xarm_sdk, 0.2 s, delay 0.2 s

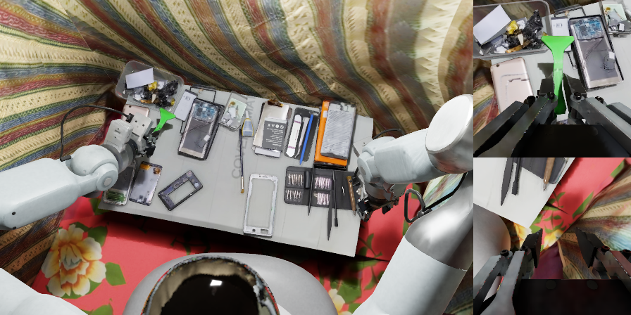R 276 -345 105, -24 -17 -96, 43 -90 5, 44. L 481 210 82, 52 -27 -81, -46 -89 0, 12. Camera 116 -24 1369, 23 2 -97, 3 -100 -1
right.set_servo_cartesian([275.7, -345.2, 105.2, 177.1, 16.9, 24.4])
right.set_gripper_position(407)
left.set_servo_cartesian([481.1, 210.5, 82.2, 179.8, -35.5, -27.0])
left.set_gripper_position(113)

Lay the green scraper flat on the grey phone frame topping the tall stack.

right.set_servo_cartesian([275.8, -345.3, 105.2, 177.1, 16.9, 24.4])
right.set_gripper_position(415)
left.set_servo_cartesian([480.6, 159.0, 91.6, 179.8, -35.7, -29.3])
left.set_gripper_position(0)
